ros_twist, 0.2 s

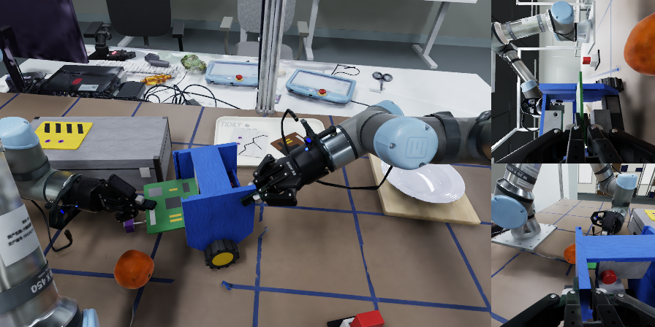R 406 35 179, -31 83 -46, 94 35 -1, 13. L 409 239 125, -15 -99 0, 0 0 -100, 5. Camera -30 24 642, 76 3 -65, 7 -100 4

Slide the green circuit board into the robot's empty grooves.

right_twist: {linear: {x: 0.000, y: 0.000, z: 0.000}, angular: {x: 0.00, y: 0.00, z: 0.00}}
right_gripper: {position: 0.000}
left_twist: {linear: {x: 0.014, y: -0.037, z: -0.003}, angular: {x: 0.00, y: 0.00, z: 0.00}}
left_gripper: {position: 0.000}
